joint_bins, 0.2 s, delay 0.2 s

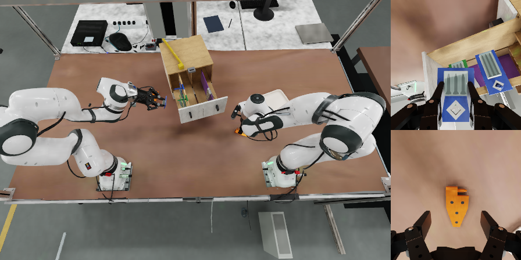R joints 23 -14 23 -169 15 156 -29, 241 -303 68, 0 0 -100, 88 -48 0, 77. L joints -58 -28 21 -161 -70 156 -58, 334 201 253, 13 -74 -66, 97 -4 23, 34. Camera -274 -8 1192, 41 1 -91, -1 -100 -2

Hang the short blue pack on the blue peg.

128 128 128 128 128 128 128 225 131 142 135 134 96 112 140 0
